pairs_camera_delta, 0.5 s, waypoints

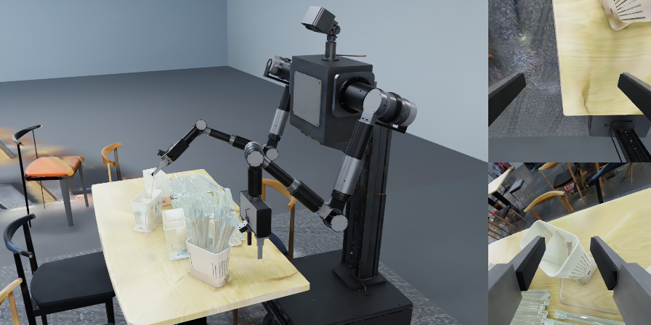R -367 41 2054, -61 69 -38, -38 17 91, 40. L 32 262 1526, 0 94 33, -34 -31 89, 82. Camera 927, 0 -94 -34

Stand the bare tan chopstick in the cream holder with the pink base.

R: position x=-2 y=+2 z=-1 rotation rx=+0.6 ry=-0.3 rz=+0.3 grip=-31 | L: position x=-1 y=+0 z=+2
